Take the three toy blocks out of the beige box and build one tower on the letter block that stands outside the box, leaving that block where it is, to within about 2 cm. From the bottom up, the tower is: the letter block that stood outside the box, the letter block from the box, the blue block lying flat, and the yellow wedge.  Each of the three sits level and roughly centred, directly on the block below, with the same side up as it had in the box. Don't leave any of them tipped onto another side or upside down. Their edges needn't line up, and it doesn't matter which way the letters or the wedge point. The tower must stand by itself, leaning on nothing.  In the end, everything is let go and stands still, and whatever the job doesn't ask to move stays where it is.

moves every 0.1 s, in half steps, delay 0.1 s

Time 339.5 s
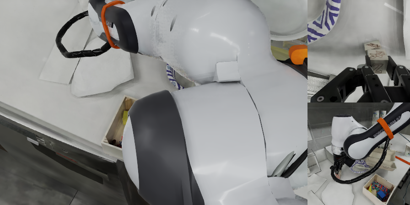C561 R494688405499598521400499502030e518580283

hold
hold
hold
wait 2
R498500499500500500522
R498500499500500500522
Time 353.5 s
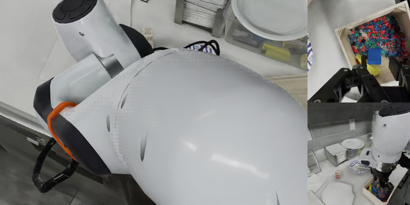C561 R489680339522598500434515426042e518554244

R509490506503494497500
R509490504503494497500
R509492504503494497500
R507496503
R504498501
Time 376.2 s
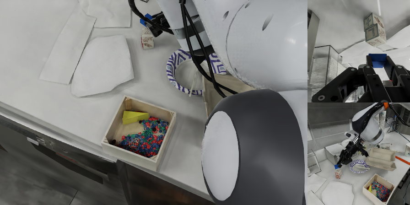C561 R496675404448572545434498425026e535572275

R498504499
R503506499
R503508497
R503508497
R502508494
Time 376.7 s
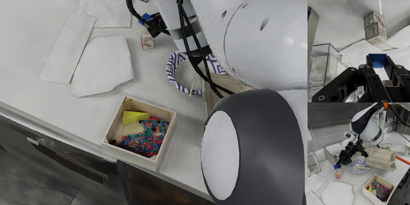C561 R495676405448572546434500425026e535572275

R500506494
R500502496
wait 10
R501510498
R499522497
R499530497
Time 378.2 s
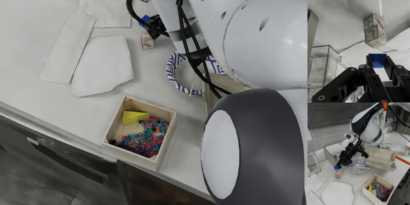C561 R495677404448572546434501425026e535573276

R499534502
R498532506
R499530508
R499522508
R498514510
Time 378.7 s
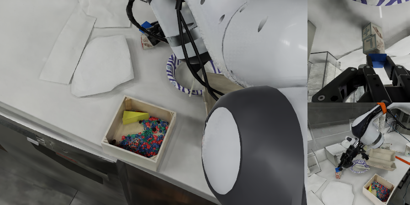C561 R495681403449573545434501425026e535574277

R498508510
R497506512
R497506512
R497506512
R497506512
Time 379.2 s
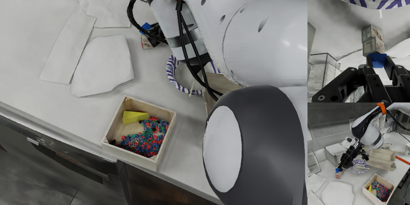C561 R495682403449573545434501425026e536574277

R497504512
R498502510
R499500508
R499498504
hold
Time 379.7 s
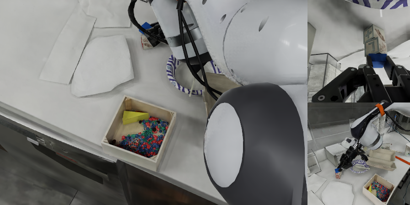C561 R495683404448572546434501425026e536575278

hold
hold
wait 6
R501500496500500500522
R501500496500500500522
R501500496500500500522
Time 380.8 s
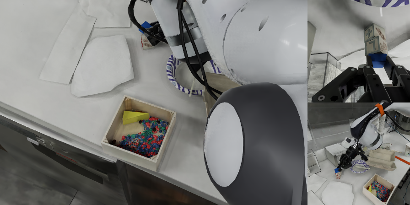C561 R495683405448572546434501425026e536576279

R501500496500500500515
R501500496500500500505
hold
hold
hold
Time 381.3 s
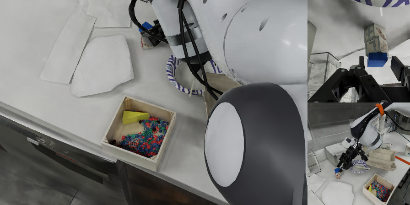C561 R495683405448572546434501425048e536575278

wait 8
R500486500
R501474498
R495450479
R491430458
R482430409498492484500
R476436368501484466500
R473454335501476442494
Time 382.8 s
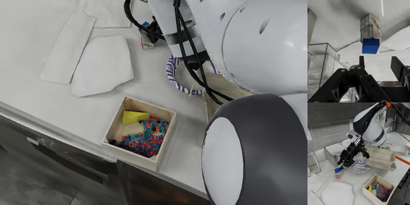C561 R494674400450573547436505423048e534569271

R473470317506470425494
R477484319506470419495
R485488357507478438500
R495492382505482448500
R503496405507484455500
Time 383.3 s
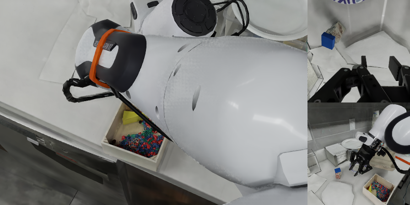C561 R487671372475587543460531414042e523556250

R502502408507486455500
R497504426506490468500
R490506417505488465500
R491502436506492474500
R493506437505494476500
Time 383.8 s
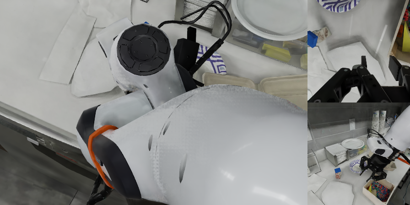C561 R486672358492590543478541411042e521553240

R493510437505494476500
R497514452503498482500
R504514469503502488500
R511506489500504494500
R512498503501506496500
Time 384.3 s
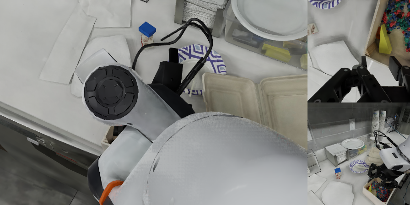C561 R483677345499589545489545411042e520551234

R510494508501504496500
R505492510
R505492510
R503492510
R505492510
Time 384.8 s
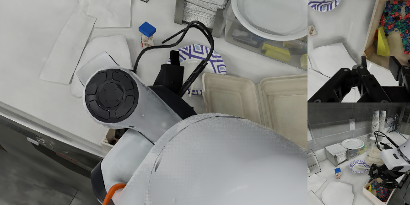C561 R484677345500589545489545411042e520551234

R503492510
R501494509
R500496506
hold
hold
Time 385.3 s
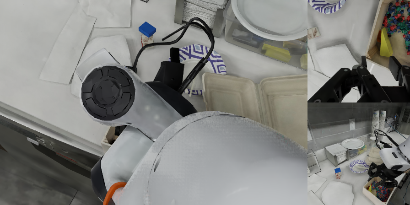C561 R484676346502589546488546412042e520551233

hold
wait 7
R500516500
R500528500496498499500
R499550502492498499500
R498568506487498499500
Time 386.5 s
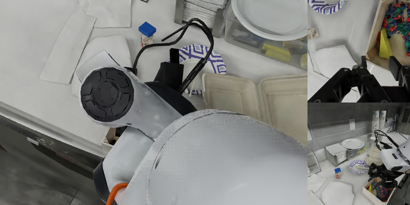C561 R485677345503589545489545412042e520552235

R496574509487498499500
R494576515487498499500
R494562515489500500500
R494550515491500501500
R495538513494500500500
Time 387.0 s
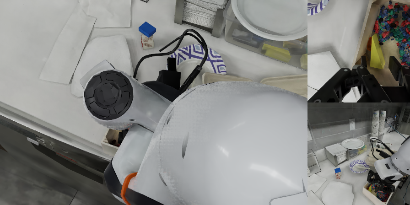C561 R485689345504592539491539408042e522554245

R498532510
R498528506496502500500
R499526502
R497520503
R497514503
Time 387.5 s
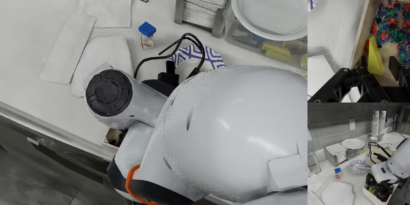C561 R485694345504593536491536407042e523556251

R497508503
R499506504
R499506504
R499506504
R497504503
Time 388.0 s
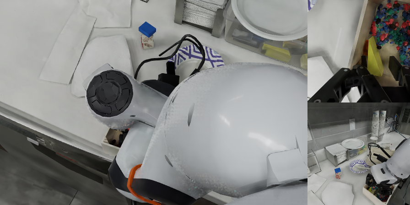C561 R485695346505593536491536407042e523556252

R495504502
R495502502
hold
hold
hold
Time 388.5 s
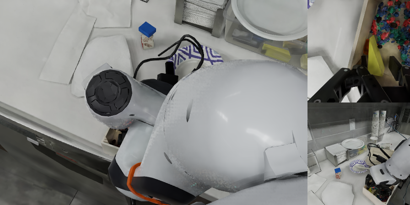C561 R484695346504593536491536407042e523557253

hold
R501498498498500499460
R501498498498500499460
R501498498498500499460
R501500498498500499471
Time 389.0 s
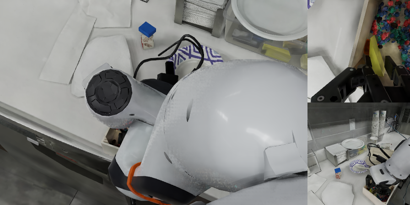C561 R484695346504593536490536407025e523557253

R501500498498498499478
R501500498498498499478
R501500498500498500479
hold
hold
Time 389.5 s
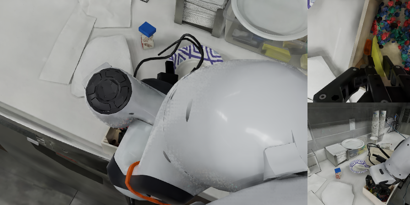C561 R484695346504594535491535407021e523557253

hold
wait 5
R502488494
R503476493504500501490
R506444490509500504490
R510414487517502507490
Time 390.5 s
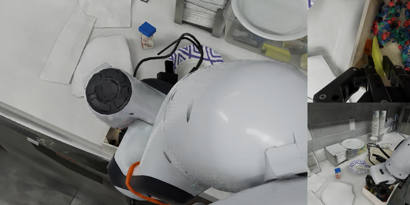C561 R484694346504593536492536407021e523556251

R511374504517502505490
R515346523517502505490
R513356565510500502490
R513378599501500498490
R508420632488500497490
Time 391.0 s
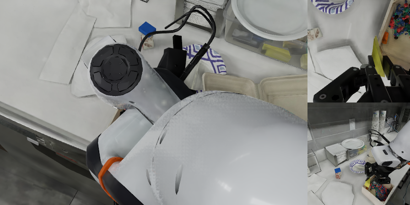C561 R486676351501590543490542410021e521552238

R501452662479500498490
R494486680474500501490
R489512693471498504490
R485530692473498504490
R483536687476500506490
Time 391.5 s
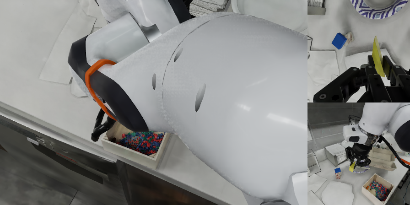C561 R490662378506594534491535407021e523557252

R480538662483500506490
R480536638488500504490
R480534602492500503490
R482528573
R485520544
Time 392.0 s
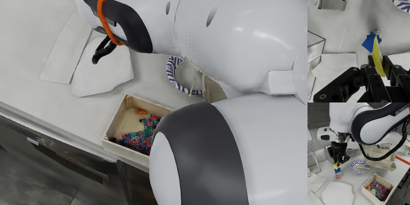C561 R490667401503596527490527404021e524571274

R490512526
R492506516
R494504510
R494504509
R493506506
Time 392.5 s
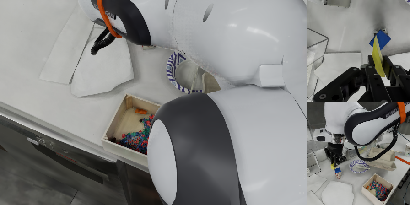C561 R489669406503596526490526404021e524575279

R496506505
R499504504
hold
hold
hold
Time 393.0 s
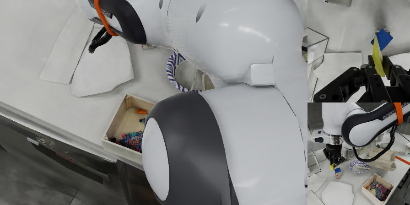C561 R488670407504597526491526404021e523576280

hold
R500500496
R500500496
R500500496
R500500496
R500500496
R508504497
R516510498
R525524497
R529538496498500499490
R523540496
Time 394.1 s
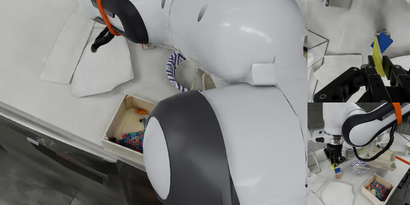C561 R490671407504597525490525404021e523576280

R512538498
R504530500
R501522503
R500514504
R502510505506498502490
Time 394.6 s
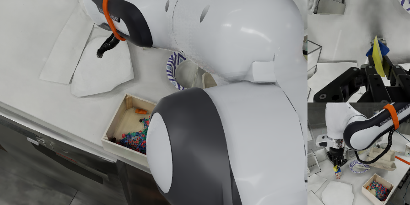C561 R492676405505597522490523403021e524578281

R502506507506498502490
R502506507506498502490
R502504507506500502490
R500504506
R500504504
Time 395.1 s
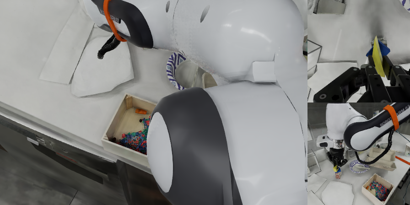C561 R492676405504597523491523403021e524578281

R502504501
hold
hold
hold
hold
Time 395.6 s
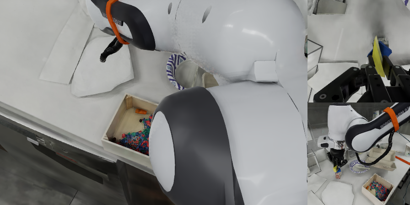C561 R492678406503597525491525404021e524578281

hold
hold
hold
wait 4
R501498498500500500533
R501498498500500500533
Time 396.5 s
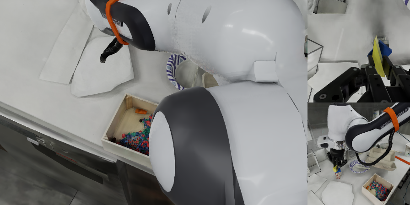C561 R492677406503597525491525404021e524578281

R501498498500500500533
R501498498500500500524
R501500498500500500514
R501502498498500499505
hold
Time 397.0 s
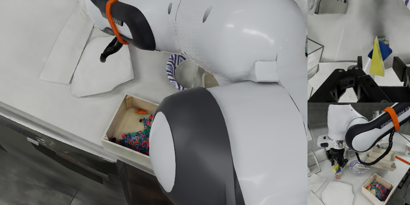C561 R492677406503597525491525404054e524577281

hold
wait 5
R498486499
R498470499
R490432503500500500523
R483396504500500500523
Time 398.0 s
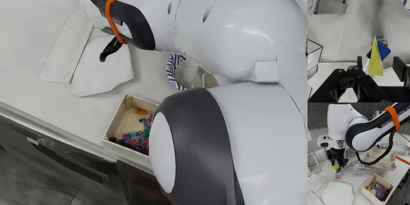C561 R492676406504597524491525404055e524577281

R472384506500500500531
R464384505499500502521
R464414505499500504511
R467444507
R476474506
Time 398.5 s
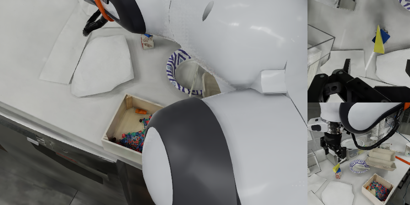C561 R489658406506597525491526404088e523573277

R484492507
R486498508
R488500508
R488498508
R490500509
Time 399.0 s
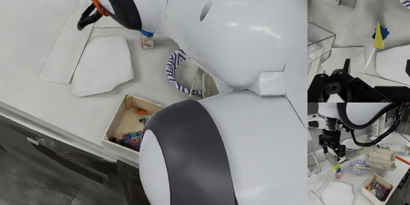C561 R487655406505597525491525404088e522573277

R493502508
R497504507
R500504506
R500502504
hold
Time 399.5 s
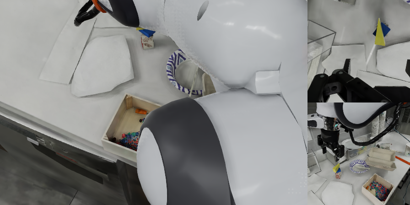C561 R486655406504597524490524404088e522574278

hold
hold
hold
hold
hold
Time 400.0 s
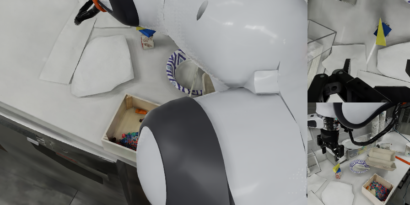C561 R486655407503597524491524403088e522574278

hold
hold
hold
hold
hold
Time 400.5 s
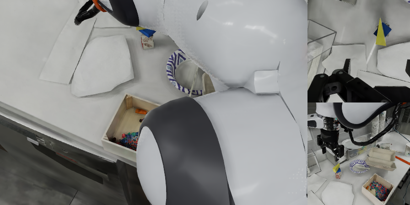C561 R486655407503597524491524403088e522574278

hold
hold
hold
hold
hold
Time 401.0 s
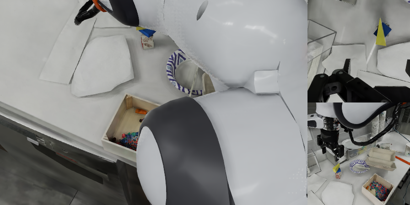C561 R486655407503597524491524403088e522574278

done
